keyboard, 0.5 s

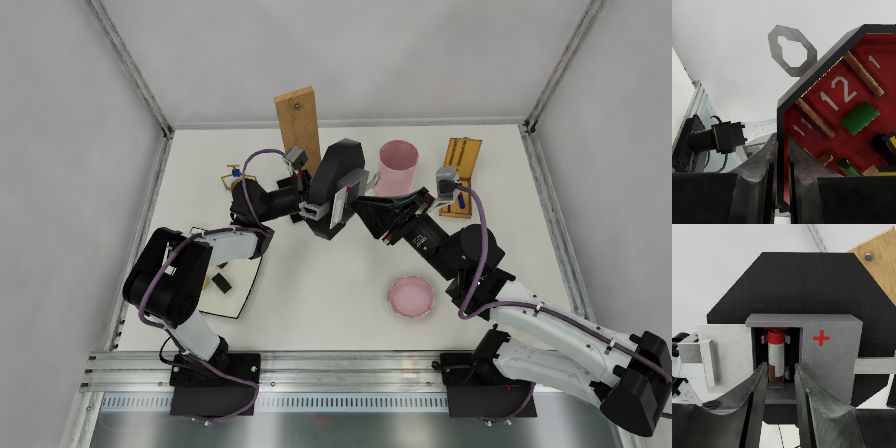R 29 586 375, -70 -33 64, 40 56 72, 19. L -8 686 435, 97 -18 16, -16 -98 -13, 5. Camera 970, -3 87 49, 100 3 0

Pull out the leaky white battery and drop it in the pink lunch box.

R> f1 x1 L> x5
